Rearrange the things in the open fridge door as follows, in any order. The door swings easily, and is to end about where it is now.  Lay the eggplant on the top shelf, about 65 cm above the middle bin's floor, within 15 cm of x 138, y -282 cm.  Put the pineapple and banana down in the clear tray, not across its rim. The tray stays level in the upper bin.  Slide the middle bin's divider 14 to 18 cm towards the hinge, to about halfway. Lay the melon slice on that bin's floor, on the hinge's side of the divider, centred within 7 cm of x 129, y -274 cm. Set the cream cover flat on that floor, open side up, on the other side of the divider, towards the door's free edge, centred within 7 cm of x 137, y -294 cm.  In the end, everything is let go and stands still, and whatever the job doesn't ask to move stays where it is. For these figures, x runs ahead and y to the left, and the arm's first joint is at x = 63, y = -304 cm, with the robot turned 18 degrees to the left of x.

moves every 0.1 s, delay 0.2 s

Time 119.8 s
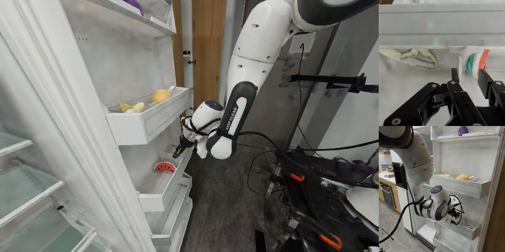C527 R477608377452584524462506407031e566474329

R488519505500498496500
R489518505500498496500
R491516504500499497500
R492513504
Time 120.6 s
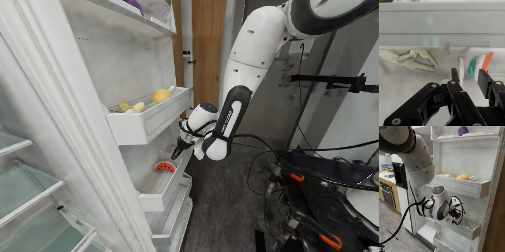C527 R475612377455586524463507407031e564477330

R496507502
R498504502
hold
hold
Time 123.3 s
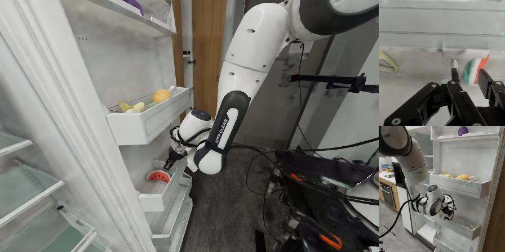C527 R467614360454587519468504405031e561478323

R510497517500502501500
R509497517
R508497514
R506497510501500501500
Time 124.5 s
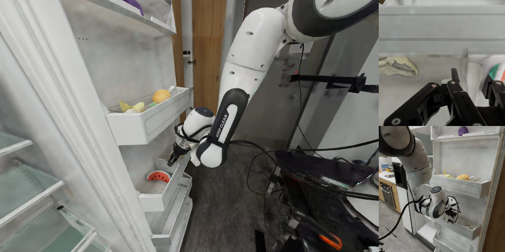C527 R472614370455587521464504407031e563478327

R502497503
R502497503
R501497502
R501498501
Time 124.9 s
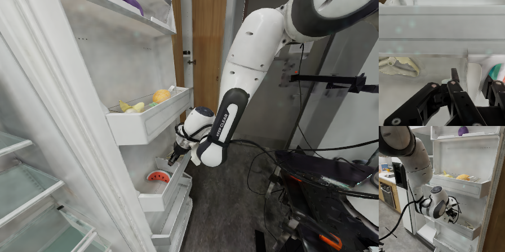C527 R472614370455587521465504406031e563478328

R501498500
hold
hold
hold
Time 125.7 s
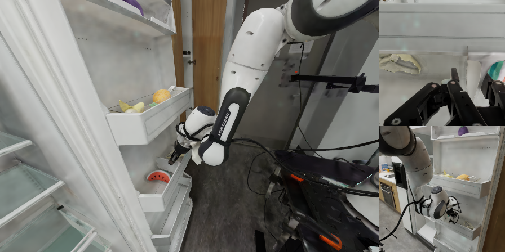C527 R472613370454586521465504406031e564477328

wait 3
R505491496
R512480491501500501500
R517471488501500502505
R522465487501501502505
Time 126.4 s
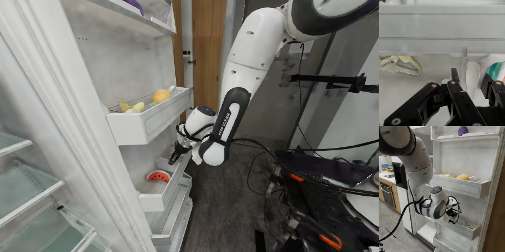C527 R473612370453586521465504406031e564475328

R520470491501501501522
R517477495501501500518
R514482498501501500533
R512484500501501500523
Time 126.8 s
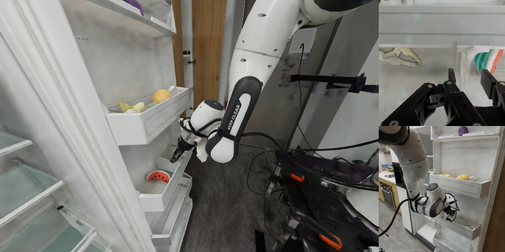C527 R477604366452585521466504406052e568468325

R512482500501501500532
R512479500501501500523
R515472501502501500515
R517467501502501500506
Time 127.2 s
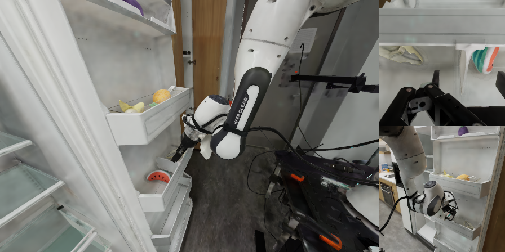C527 R480600366452585521465504406082e571464324

R514474501
R510482501
R506491501
R503497501
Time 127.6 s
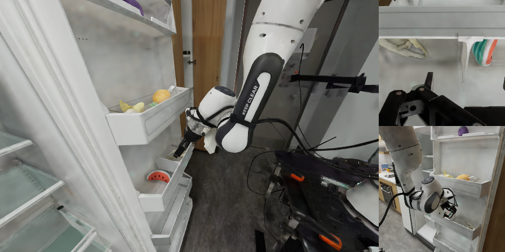C527 R484592366451584523464504407088e574459322

R501499502
R500499503
R500499503
R499499503
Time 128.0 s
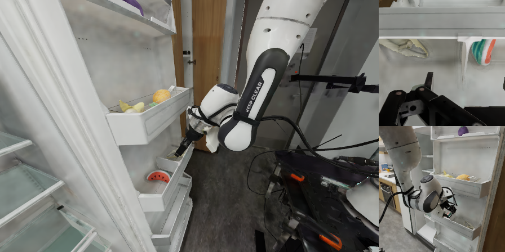C527 R485592366451584523464504407088e575457322

R499499502
hold
hold
hold
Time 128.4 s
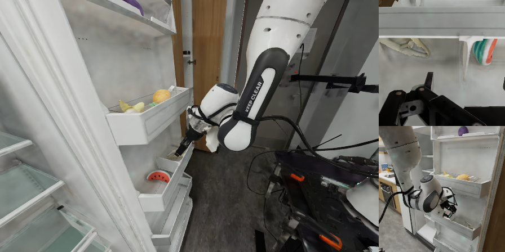C527 R485592366452584523464505407088e575457321

hold
hold
hold
hold
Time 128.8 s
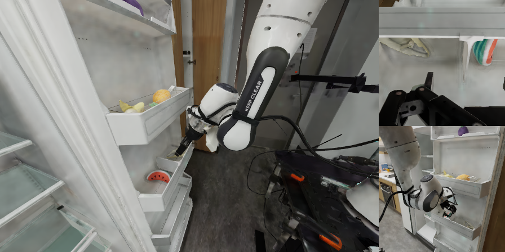C527 R485592366452585523464505407088e575457321

hold
hold
hold
hold
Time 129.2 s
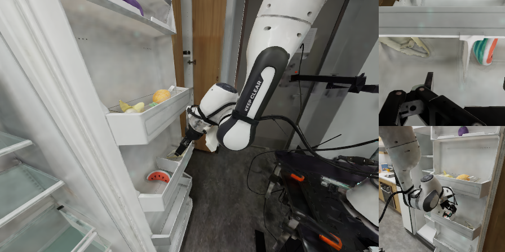C527 R484591366452584523464506407088e575457321

hold
hold
hold
hold
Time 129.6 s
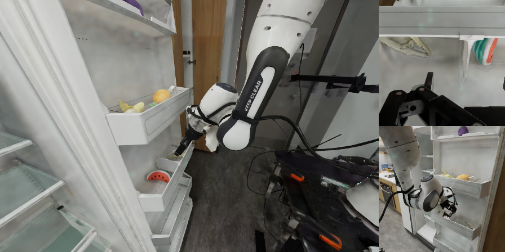C527 R484591366452584523464506407088e575457321

hold
hold
hold
hold
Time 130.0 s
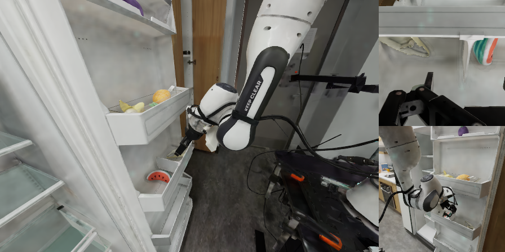C527 R484591366452584523464506407088e575457321

done
